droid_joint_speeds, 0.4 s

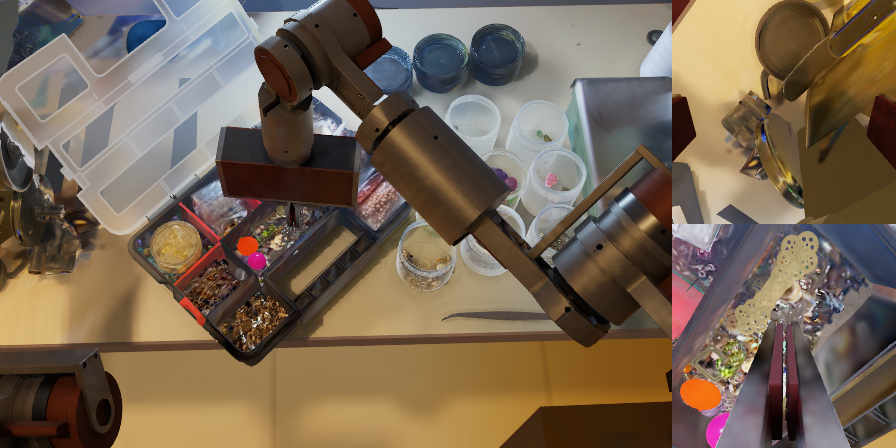R joints 164 -114 -133 -26 36 96 47, 508 44 60, -1 1 -100, -12 -99 -1, 1. L joints -120 -107 85 -103 23 131 -127, 473 414 116, -1 0 -100, 68 73 -1, 84. Camera 63 5 986, 42 -1 -91, -3 -100 0

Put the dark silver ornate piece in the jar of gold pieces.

[-0.01, 0.01, 0.03, -0.02, -0.09, 0.02, -1.29, 0.81, 0.00, 0.00, 0.00, 0.00, 0.00, 0.00, 0.00, 0.00]
